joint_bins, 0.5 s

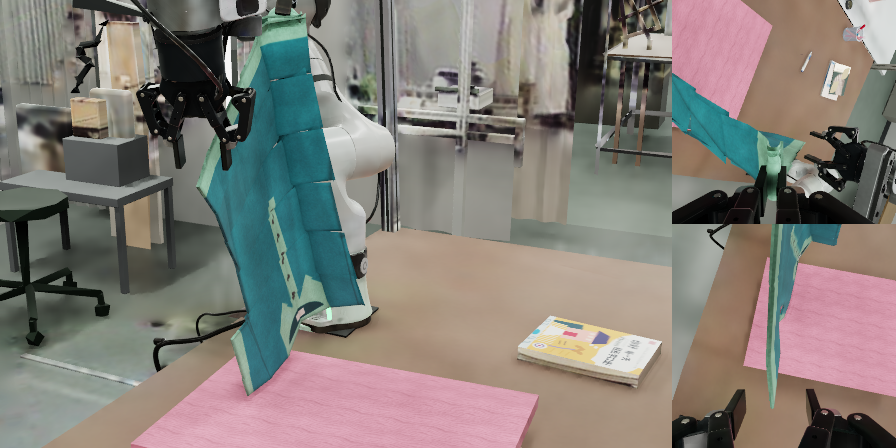R joints 34 -37 14 -121 20 90 -59, 170 -179 507, -7 22 -97, 96 29 0, 56. L joints -27 -42 -26 -111 -33 109 -79, 141 70 667, 20 -62 -76, 41 -65 64, 12. Camera 819 -1105 776, -43 85 -30, 89 45 0

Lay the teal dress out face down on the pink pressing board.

129 129 131 123 129 134 129 161 128 128 128 128 128 128 128 0
